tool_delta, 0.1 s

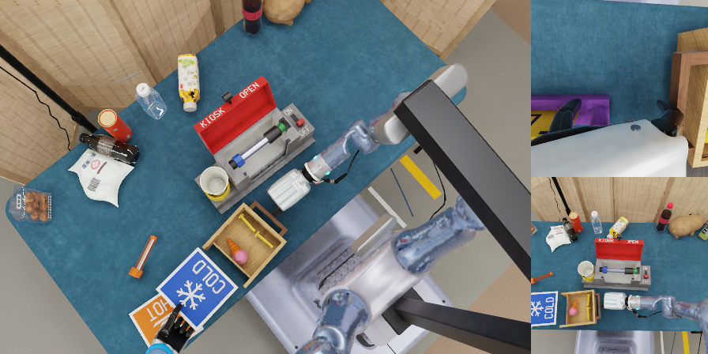R 69 1255 199, -5 100 -5, -73 -7 -68, 96, tips 0 47 131, 0 158 137, -11 89 83, -29 88 79, -49 93 78. L -223 1194 -92, 23 11 97, -10 99 -8, 3, tips 7 80 130, 10 109 135, 16 85 84, 33 86 78, 51 92 73. Camera 1292, 1 98 22, 100 -1 0

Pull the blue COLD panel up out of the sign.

R500500500500500500505t500500500i500500500r500500500 L509514492502495495497t500499500i500500500r500500500l500500500
